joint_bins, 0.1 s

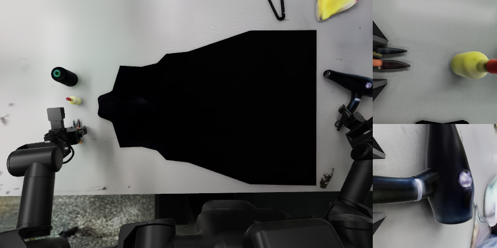R joints 10 -33 -30 -77 -30 37 9, 362 -659 24, 64 -30 -71, -41 -91 1, 71. L joints 38 66 19 -89 64 49 -6, 254 589 13, 26 2 -97, 8 -100 0, 47. Camera 287 202 968, 0 -9 -100, 2 -100 9

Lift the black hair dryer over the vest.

127 128 129 130 128 127 128 168 128 128 128 128 128 128 128 115
